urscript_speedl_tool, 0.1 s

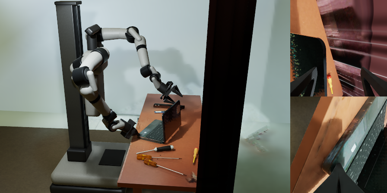R -38 798 1550, 68 62 39, 54 -78 31, 0. L 194 623 1659, 80 57 -18, 52 -82 -24, 64. Camera 823, 0 34 94, 100 0 0

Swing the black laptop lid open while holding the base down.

speedl(in_tool([0.000, 0.000, 0.000, 0.00, 0.00, 0.00]), a=5) # right
rq_move(255) # right
speedl(in_tool([-0.022, 0.072, 0.137, -0.12, 0.05, -0.02]), a=5) # left
rq_move(76) # left
